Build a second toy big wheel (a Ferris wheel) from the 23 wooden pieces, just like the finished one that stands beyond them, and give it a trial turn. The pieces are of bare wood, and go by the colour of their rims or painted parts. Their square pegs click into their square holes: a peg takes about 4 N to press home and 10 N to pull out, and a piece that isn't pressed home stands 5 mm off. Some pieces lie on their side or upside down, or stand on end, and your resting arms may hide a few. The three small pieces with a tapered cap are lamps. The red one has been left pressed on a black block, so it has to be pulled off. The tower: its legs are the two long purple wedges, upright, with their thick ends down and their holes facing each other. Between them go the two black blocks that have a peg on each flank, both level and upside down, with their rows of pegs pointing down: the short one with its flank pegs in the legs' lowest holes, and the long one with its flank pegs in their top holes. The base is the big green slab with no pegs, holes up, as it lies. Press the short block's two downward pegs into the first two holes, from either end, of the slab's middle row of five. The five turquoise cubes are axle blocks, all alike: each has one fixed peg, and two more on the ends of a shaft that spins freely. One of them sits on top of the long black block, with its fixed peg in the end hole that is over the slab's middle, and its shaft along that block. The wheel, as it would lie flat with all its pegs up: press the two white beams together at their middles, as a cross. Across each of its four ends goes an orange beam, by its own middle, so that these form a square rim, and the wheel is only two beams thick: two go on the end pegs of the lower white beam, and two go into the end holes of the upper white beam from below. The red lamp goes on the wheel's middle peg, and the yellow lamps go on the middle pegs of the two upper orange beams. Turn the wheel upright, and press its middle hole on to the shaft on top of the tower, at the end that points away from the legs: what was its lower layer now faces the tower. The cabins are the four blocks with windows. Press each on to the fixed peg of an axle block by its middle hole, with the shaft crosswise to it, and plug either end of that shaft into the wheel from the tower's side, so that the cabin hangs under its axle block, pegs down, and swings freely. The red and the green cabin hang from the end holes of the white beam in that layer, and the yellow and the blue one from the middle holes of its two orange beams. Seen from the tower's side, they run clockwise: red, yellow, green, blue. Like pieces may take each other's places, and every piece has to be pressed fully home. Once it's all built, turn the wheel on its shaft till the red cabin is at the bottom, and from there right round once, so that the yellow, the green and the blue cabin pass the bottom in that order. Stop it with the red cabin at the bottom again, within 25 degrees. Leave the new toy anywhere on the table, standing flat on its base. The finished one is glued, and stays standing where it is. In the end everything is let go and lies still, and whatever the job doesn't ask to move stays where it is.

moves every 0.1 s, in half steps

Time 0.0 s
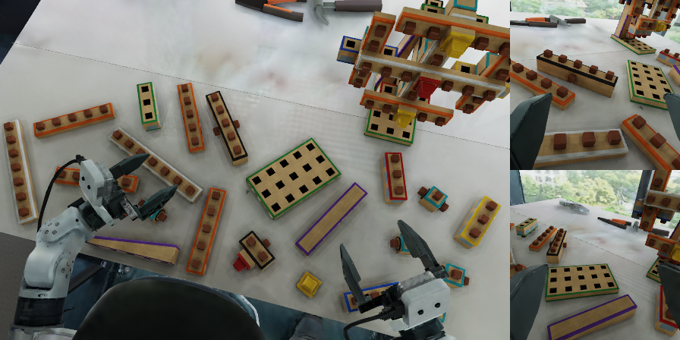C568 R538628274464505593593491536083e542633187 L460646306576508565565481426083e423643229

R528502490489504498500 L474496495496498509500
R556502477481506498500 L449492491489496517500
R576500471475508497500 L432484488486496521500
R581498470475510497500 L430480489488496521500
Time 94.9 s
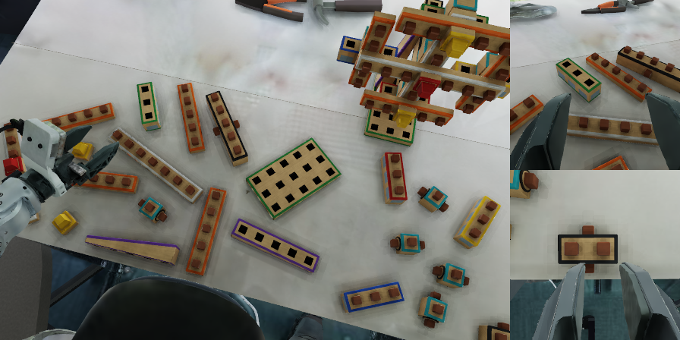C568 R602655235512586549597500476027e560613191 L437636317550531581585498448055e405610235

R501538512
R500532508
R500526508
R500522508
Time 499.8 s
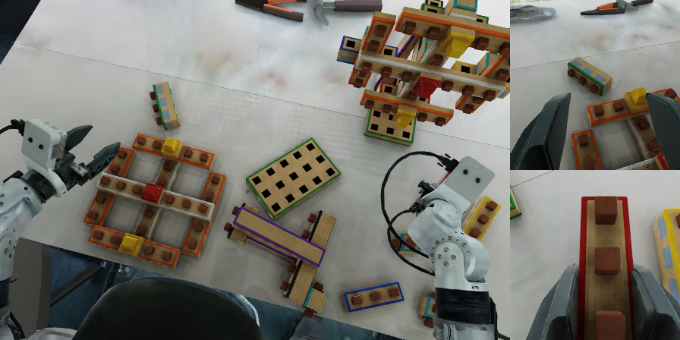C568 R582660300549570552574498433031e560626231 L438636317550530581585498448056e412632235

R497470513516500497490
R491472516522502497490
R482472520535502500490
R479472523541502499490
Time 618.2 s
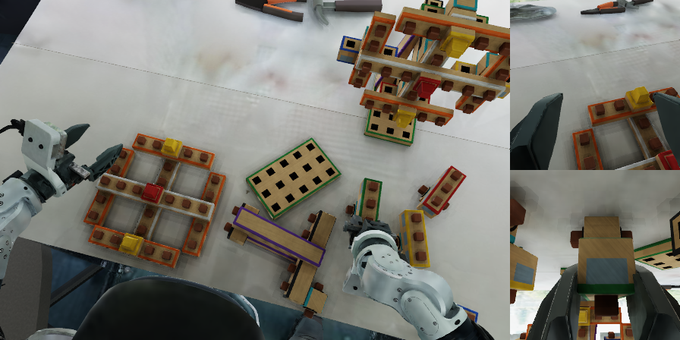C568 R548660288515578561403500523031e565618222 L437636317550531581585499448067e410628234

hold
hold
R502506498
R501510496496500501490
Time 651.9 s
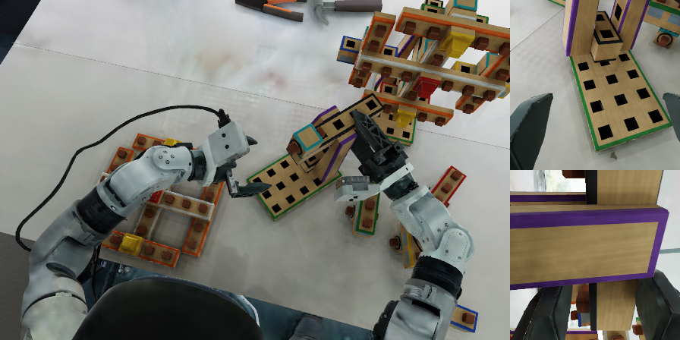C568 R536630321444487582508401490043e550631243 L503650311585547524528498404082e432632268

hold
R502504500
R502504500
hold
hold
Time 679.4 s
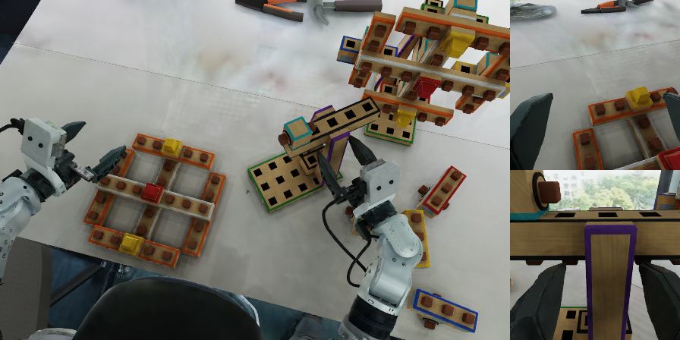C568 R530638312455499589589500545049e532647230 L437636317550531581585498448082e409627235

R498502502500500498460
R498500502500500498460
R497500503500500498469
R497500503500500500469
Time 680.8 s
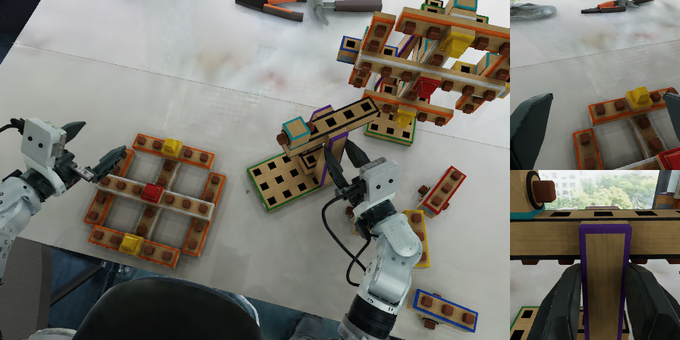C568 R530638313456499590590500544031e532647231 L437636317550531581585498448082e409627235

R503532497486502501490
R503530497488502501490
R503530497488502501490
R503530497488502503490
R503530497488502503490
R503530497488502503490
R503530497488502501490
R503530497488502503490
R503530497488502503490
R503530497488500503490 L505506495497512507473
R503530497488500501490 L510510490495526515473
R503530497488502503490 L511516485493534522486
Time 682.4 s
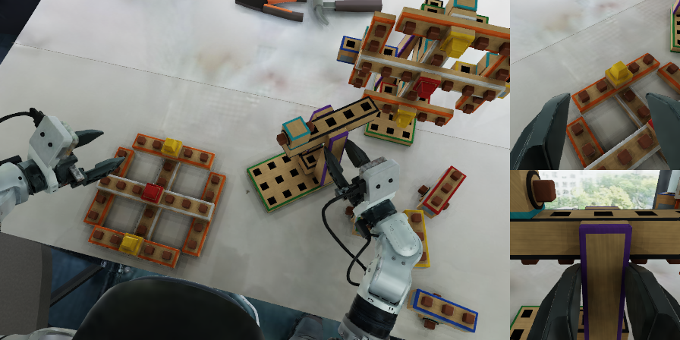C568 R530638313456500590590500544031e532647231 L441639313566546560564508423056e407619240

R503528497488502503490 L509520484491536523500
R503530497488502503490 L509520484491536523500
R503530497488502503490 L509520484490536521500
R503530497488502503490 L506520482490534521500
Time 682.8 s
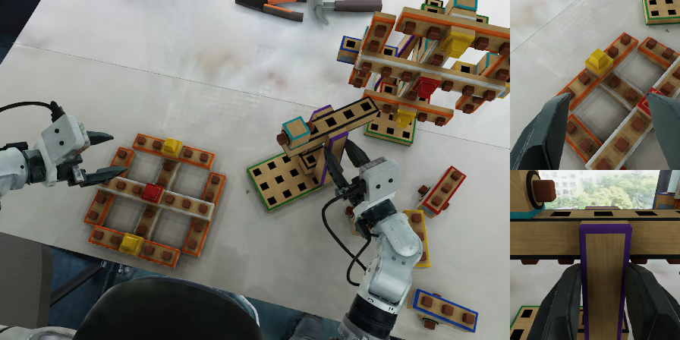C568 R530638313456500590590500544031e532647231 L443641311571558541543511411056e407615245

R503530497488502503490 L506522482491534523500
R503530497488502503490 L506522482491534523500
R503530497488502503490 L504522483491536523500
R503530497488502503490 L502526481489536523500
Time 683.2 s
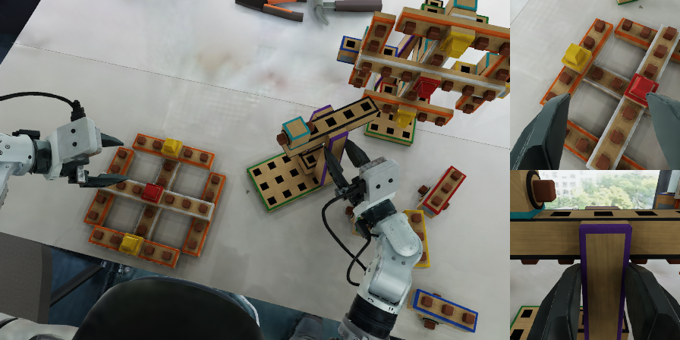C568 R530638313456500590590500544031e532647231 L446643308570568523521511403056e408612250

R503530497488502503490 L502526481489536525500
R503530497488502503490 L502526479489534525500
R503530497488502503490 L503526479489534525500
R503530497488502503490 L504524481491532523500
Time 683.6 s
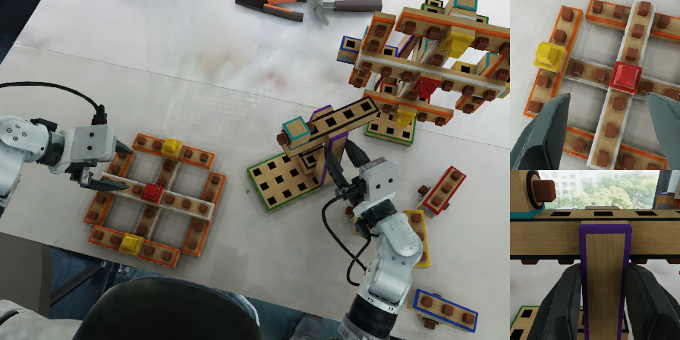C568 R530638313456500590590500544031e532647231 L447646305563578505498508400056e411612256

R503530497488502503490 L503520485490530521500
R503530497488502503490 L501518487491524516500e511488522
R503530497488502503490 L502516489493524516500e511484522
R503530497488502503490 L503516485491524516500
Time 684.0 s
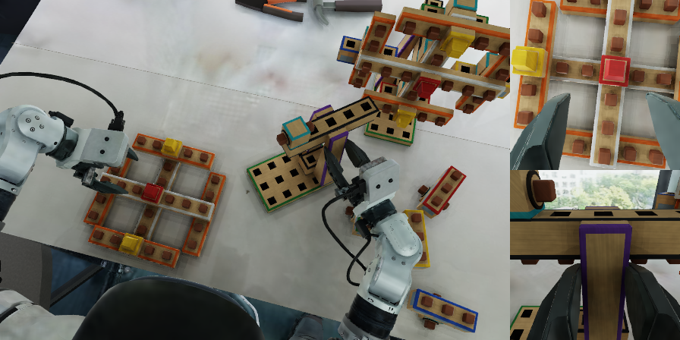C568 R530638313456500590590500544031e532647231 L448648303554584492481503402056e413611260

R503530497488502503490 L505516487492522512500
R503530497488502503490 L502512491496514509500
R503530497488502503490 L500506498499506504500
R503530497488502503490
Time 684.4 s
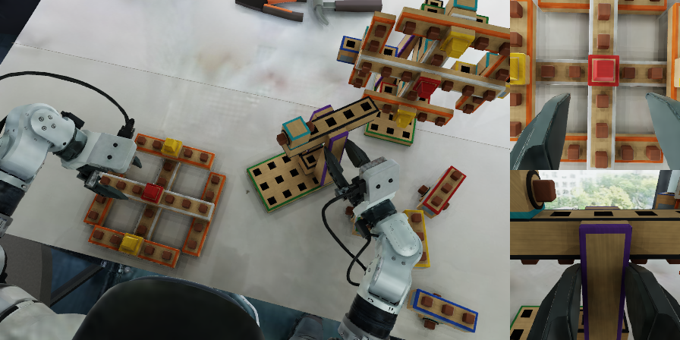C568 R530638313456500590590500544031e532647231 L448650301549586486473499404056e414611262

R503530497488502503490 L503498503
R503530497488502503490 L503498503
R503530497488502503490 L505498503
R503530497488502503490
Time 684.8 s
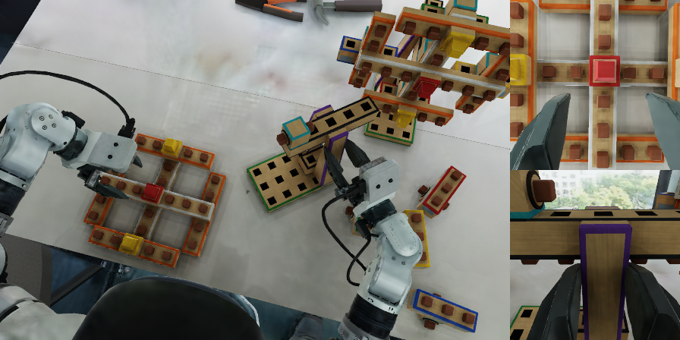C568 R530638313456500590590500544031e532647231 L449650301549586486473499404056e414611262

R503530497488502503490
R503530497488502503490
R503530497488502503490 L510518498
R503530497488502503490 L517532494
R503530497488502503490 L521538493
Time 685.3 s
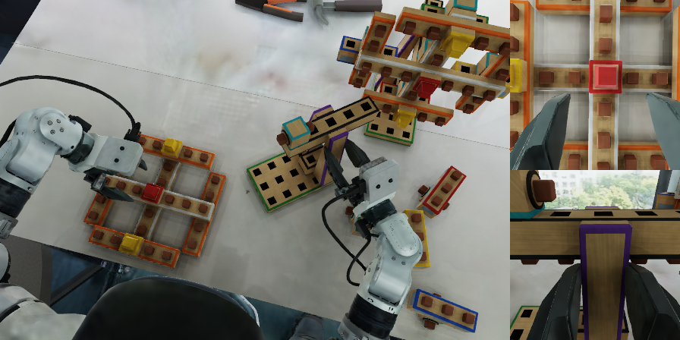C568 R530638313456500590590500544031e532647231 L450653301549586486473499404056e414612262

R503530497488502503490 L517532494
R503530497488502503490 L513526495e500494502
R503530497488502503490 L511522495e500490502
R503530497488502503490 L510518492
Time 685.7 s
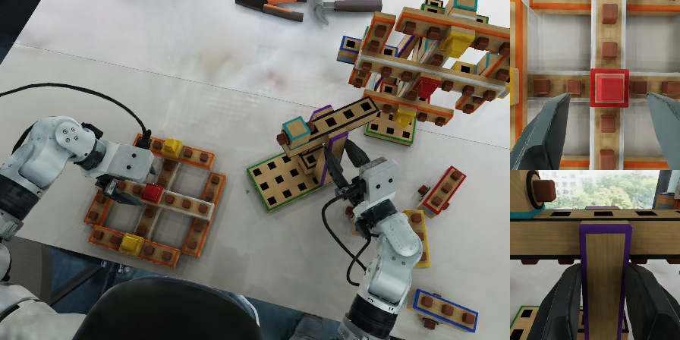C568 R530638313456500590590500544031e532647231 L453658300548587486473500404056e415613262

R503530497488502503490 L510518492
R503530497488502503490 L509514496
R503530497488502503490 L509516496
R503530497488502503490 L507514496
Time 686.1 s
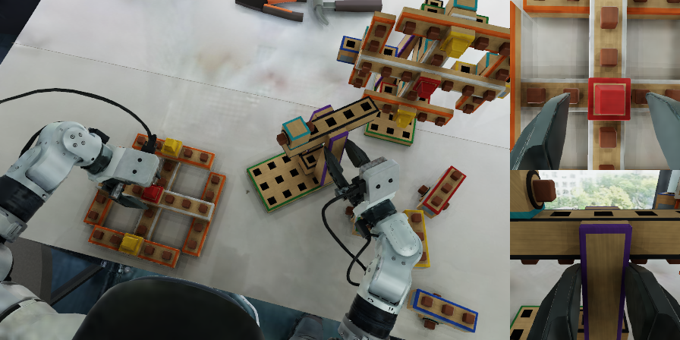C568 R530638313456500590590500544031e532647231 L454660300549586486473500404056e415613263

R503530497488502503490 L503510497
R503530497488502503490 L502506498
R503530497488502503490 L502504498500500500460
R503528497488502503490 L502502498500500500460
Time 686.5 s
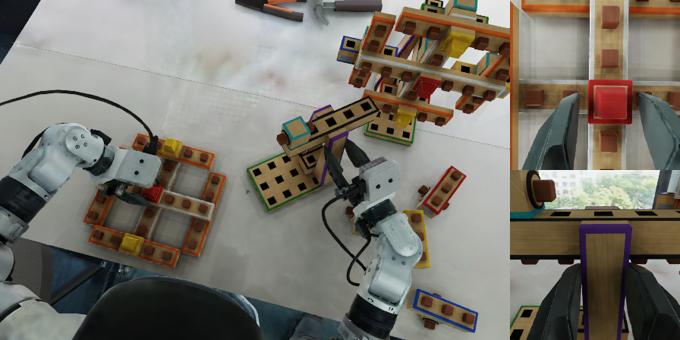C568 R530638313456500590590500544031e532647231 L455661300549586486473500404036e415614263

R503530497488502503490 L502502498498500500460
R503530497488502503490 L500502498500500500470
R503530497488502503490 L500502498500500500470
R503530497488502503490 L500502498500500500470
R503530497488502503490
R503530497488502503490
R503530497488502503490
R503528497488502503490
R503530497488502503490
R503530497488502503490
R503530497488502503490
R503530497488502503490
R503530497488502503490 L504474499499500496490
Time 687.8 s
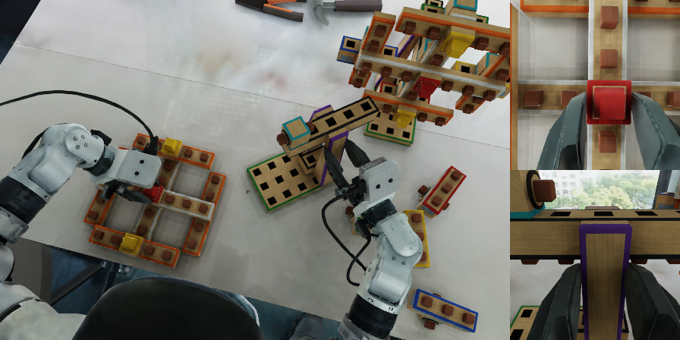C568 R530638313456500590590500544031e532647231 L455661300548586486473500404031e415613262

R503530497488502503490 L510444498498500492490
R503530497488502503490 L533416501499498478490
R503530497488502503490 L555400508502496463490
R503530497488502503490 L567396508500494455490
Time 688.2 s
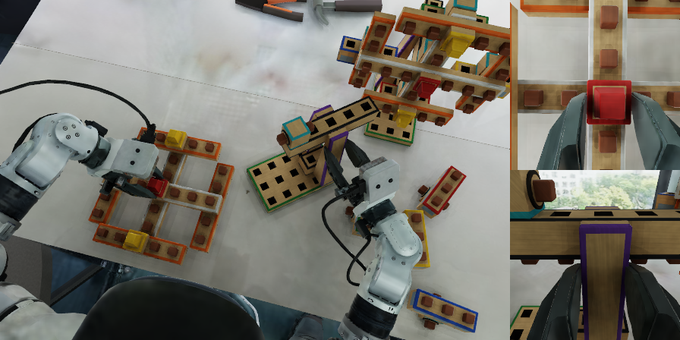C568 R530638313456500590590499544031e532647231 L460650299559579485475501403031e414611262

R503530497488502503490 L567394506500494455490
R503530497488502503490 L565394506502494452490
R503530497488502503490 L565394506502494452490
R503530497488502503490 L563400508502494452490e504486507
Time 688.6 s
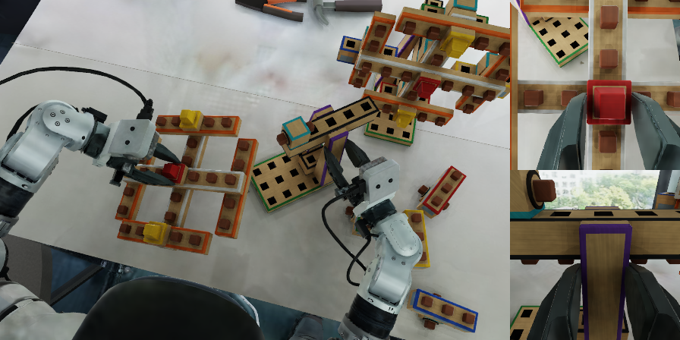C568 R530638313456500590590499544031e532647231 L469636300576564487480504402031e414610263

R503528497488502503490 L563404507502494452490e506492509
R503530497488502503490 L553424507500492453490
R503530497488502503490 L547436508498492453490
R503530497488502503490 L540446514500490453490
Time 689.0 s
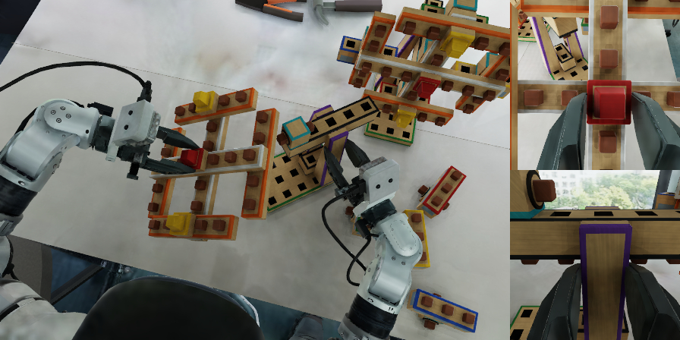C568 R530638313456500590590499544031e532647231 L479625301591540491488506401031e415612263

R503530497488502503490 L534454515500488453490
R503530497488502503490 L524470517500484453490
R503530497488502503490 L518478518500484453490
R503530497488502503490 L515484521502484454490
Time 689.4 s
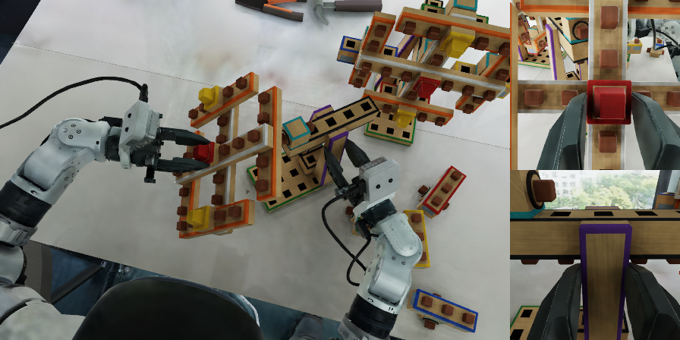C568 R530638313456500590590499544031e532647231 L483625303598519498497502400031e416618262

R503530497488502503490 L510488525502482454490
R503530497488502503490 L508492525502480454490
R503530497488502503490 L505494523500480455490
R503530497488502503490 L503494524503480456490
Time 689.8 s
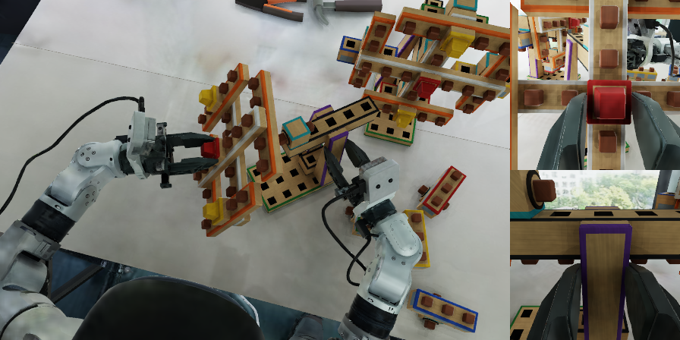C568 R530638313456500590590499544031e532647231 L484628307599496509509497400031e419628259

R503530497488502503490 L501496524501480459490
R503530497488502503490 L500490516504486470490
R503530497488502503490 L505484515506492482490
R503528497488502503490 L511480512508498490490
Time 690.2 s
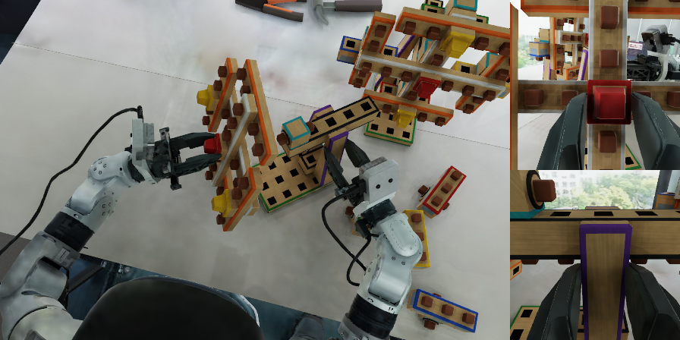C568 R530638313456500590590499544031e532647231 L485630310596479520519492402031e423635258

R503530497488502503490 L517482511506498490490
R503530497488502503490 L518484508507500492490
R503530497488502503490 L518484506507500492490
R503530497488502503490 L518482506507500492490
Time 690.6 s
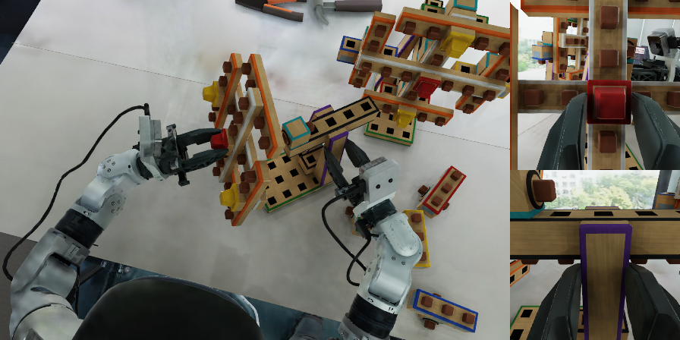C568 R530638313456500590590499544031e532647231 L487631312595477521520491402031e425636259

R503530497488502503490 L515484505507500492490
R503530497488502503490 L511482504507500494490
R503530497488502503490 L506480501507502494490
R503530497488502503490 L506480499507502496490
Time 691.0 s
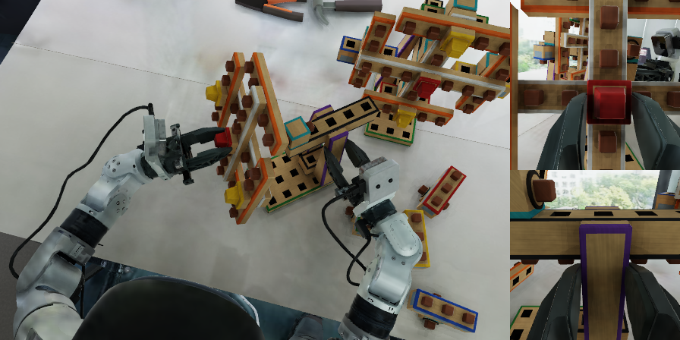C568 R530638313456500590590499544031e532647231 L488631313595476522521491403031e427637260

R503530497488502503490 L505478497507502496490
R503530497488502503490 L505478497507502494490
R503530497488502503490 L505478497507502494490
R503530497488502503490 L503482497507502496490
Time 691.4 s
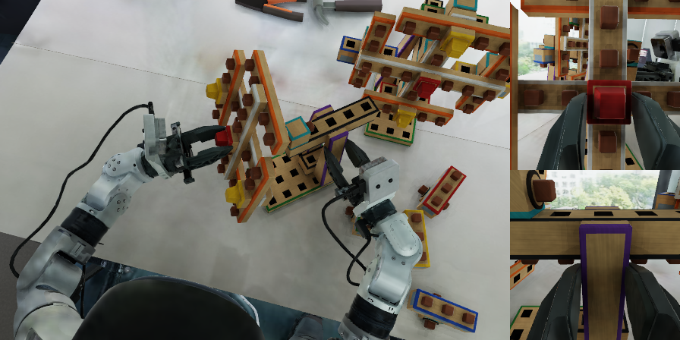C568 R530638313456500590590499544031e532647231 L489630313594475522520493402030e427637260

R503528497488502503490 L502488498
R503530497488502503490 L502492498
R503530497488502503490
R503530497488502503490
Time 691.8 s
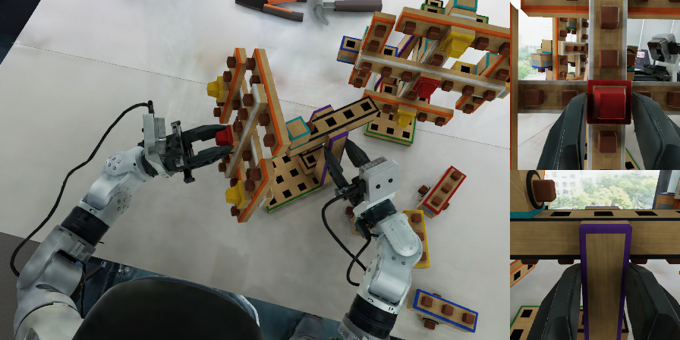C568 R530638313456500590590499544031e532647231 L489629312594474520519494402030e427636260

R503530497488502503490
R503530497488502503490
R503530497488502503490 L511478485
R503530497488502503490 L526454470502502500490
R503530497488502503490 L535448462
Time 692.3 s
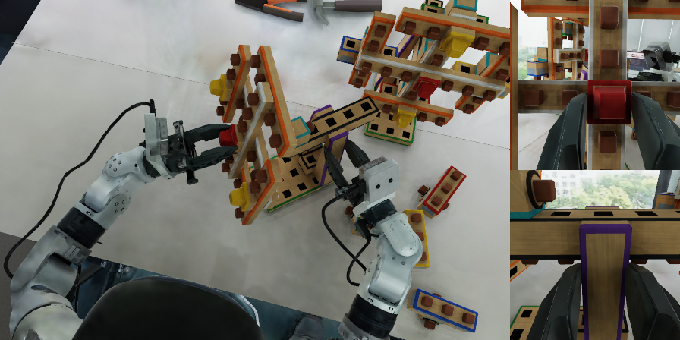C568 R530638313456500590590499544031e532647231 L492623309594473519519495402030e425635260

R503530497488502503490 L538454467502502500490
R503530497488502503490 L523476483
R503528497488502503490 L511492493
R503530497488502503490
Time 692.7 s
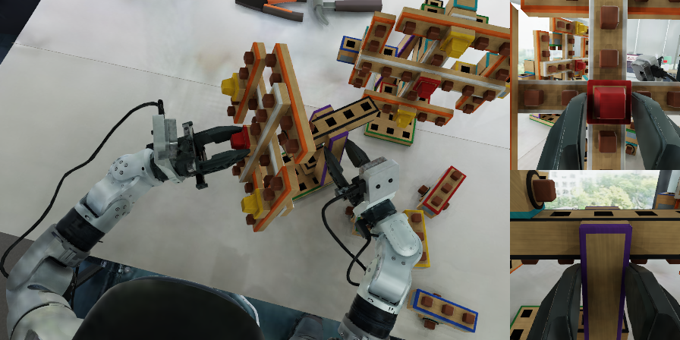C568 R530638313456500590590499544031e532647231 L496619306594473518518496402030e424635260

R503530497488502503490
R503530497488502503490
R503530497488502503490
R503530497488502503490
R503530497488502503490
R503528497488502503490 L502502502
R503530497488502503490 L507502505
R503530497488502503490 L509502504
R503528497488502503490 L509504504
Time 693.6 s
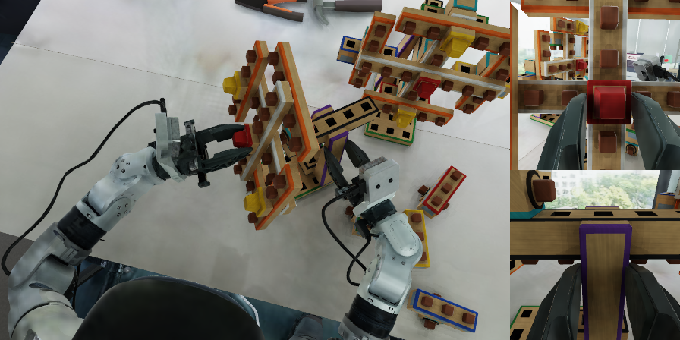C568 R530638313456500590590499544031e532647231 L497619307595473519518496402030e425635261

R503530497488502503490 L506506501
R503530497488502503490 L506506499
R503530497488502503490 L505506497
R503530497488502503490 L505508495
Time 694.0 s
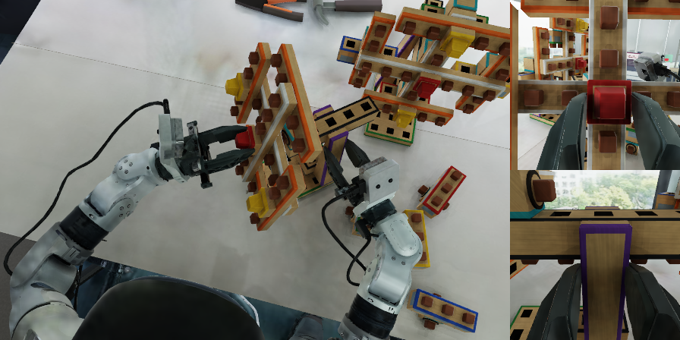C568 R530638313456500590590499544031e532647231 L497619307595474519518496402030e425635261

R503530497488502503490 L505508495
R503530497488502503490 L505508493
R503530497488502503490 L507508494
R503530497488502503490 L507508496
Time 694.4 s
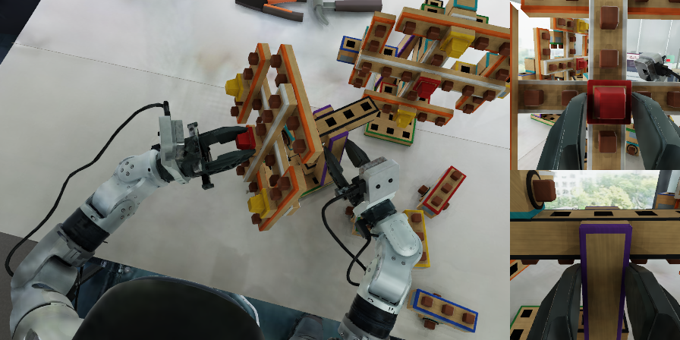C568 R530638313456500590590499544031e532647231 L498620306594473520519497402030e426636260

R503530497488502503490 L509510496502492491490
R503530497488502503490 L508514492506482482490
R503530497488502503490 L508514490511476475490
R501530496488500503490 L508514488513472477490
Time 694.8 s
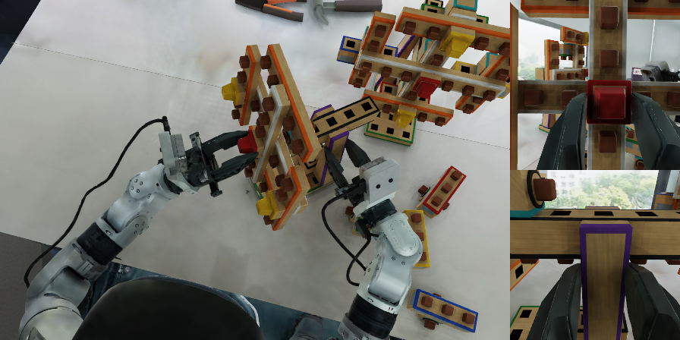C568 R530638313456500590590499544031e532647231 L498621305587460528530497405031e430641256

R501528496488500503490 L506514490513472477490
R501528496488500503490 L506512490514472479490
R503530495488500503490 L505510493510482488490
R503530495488500503490 L503506495505492495490
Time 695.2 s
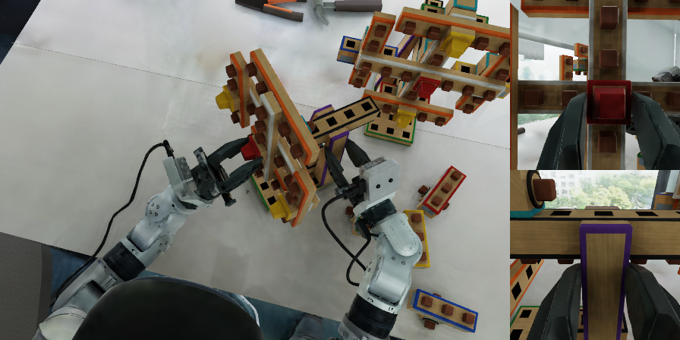C568 R530638313456500590590499544031e532647231 L499622304578449536542500409031e436647251

R501528496488500503490 L502504498
R501528496488500503490 L503504497
R503530495488500503490 L504504499
R503530495488500503490 L503504497
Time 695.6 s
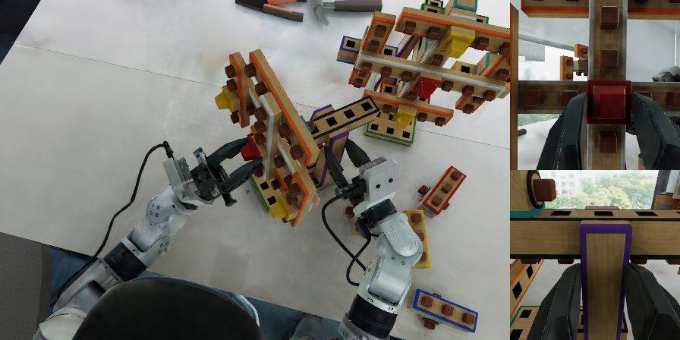C568 R530638313456500590590499544031e532647231 L499622304577448537543500410031e436647251

R503528495488500503490 L503504497
R503530495488500503490 L502502498
R503528495488500503490 L502502500
R503530495488500503490
R503528495488500503490
R503528495488500503490
R499528494488500503490
R495528495488498503490 L502502500
R490526492490494502490 L506504501498502502490
R484524491490490502490 L509506502
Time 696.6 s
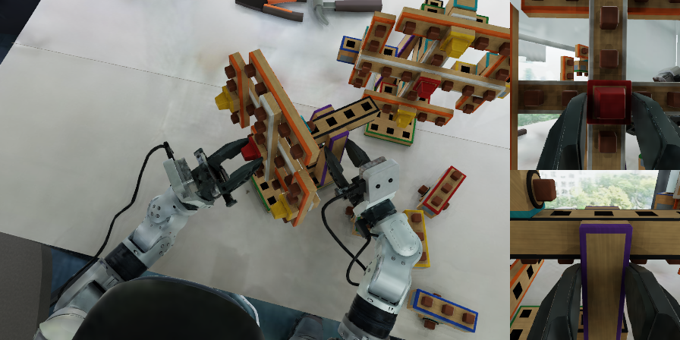C568 R530638313456500590590499544031e532647231 L499622304577448537543500410031e436647251

R475522487493486504490 L515508503497502505490
R466520485493482504490 L517510502497502505490
R466522487493482504490 L515508503497502505490
R468522487491484504490 L511510502497502505490
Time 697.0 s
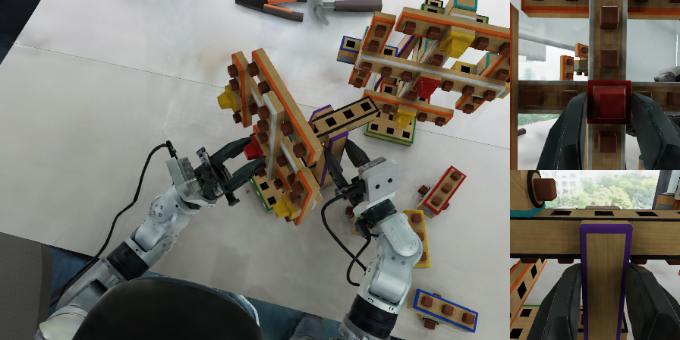C568 R530638313456500590590499544031e532647231 L500622305577448537543499410031e437647252

R468522487491484504490 L511510502497502505490
R477524489491488504490 L508506500
R481524490491490504490 L506506501498502502490
R488526492489494505490 L504504501
R492528493489496505490 L502504502500502502490
R499528494489498505490 L502502500
R501528496489500505490 L500502502500500502490
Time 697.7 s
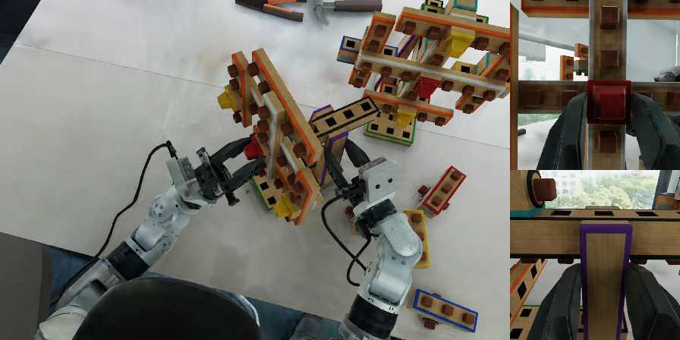C568 R530638313456500590590499544031e532647231 L500622305577448537543500410031e437647252

R499528496489500505490
R499528496489500505490
R499528496488500503490
R499528496488500503490
R499528496488500503490
R499528494488500503490
R499528494489500505490
R499528496489498505490
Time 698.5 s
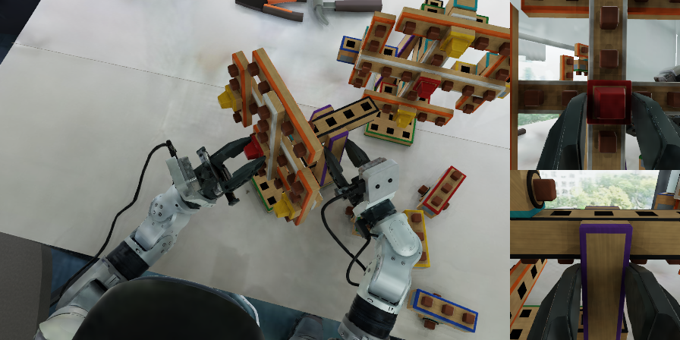C568 R530638313456500590590499544031e532647231 L500622305577449537543500410031e437647252

R499518496494498501514 L500500500500500500526
R498506498498498500509 L500500500500500500526
R498506498498500500506 L500500500500500500521
R504496501
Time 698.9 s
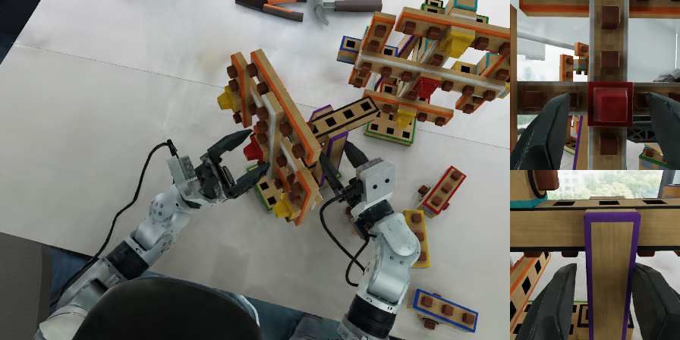C568 R529640313455502589589500545040e532647231 L500622305578449537543500410055e436647252

R505492497 L482490492
R507490492 L470482486
R508490492 L467478483
R512486487 L481484490
